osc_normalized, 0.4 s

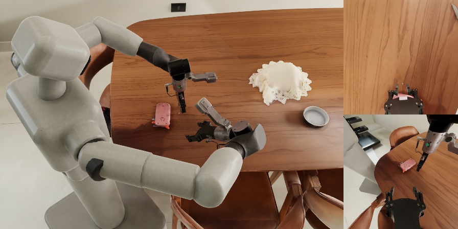R 395 -180 151, -15 75 -64, 98 19 0, 69. L 484 6 47, 8 -3 -100, -41 -91 0, 31. Camera -85 -644 1162, 37 46 -81, 78 -62 0

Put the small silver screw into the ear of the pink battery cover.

[-0.006, -0.036, 0.017, 0.068, 0.007, -0.094, -1.00, 0.007, -0.010, -0.010, 0.001, -0.002, 0.000, 0.16]
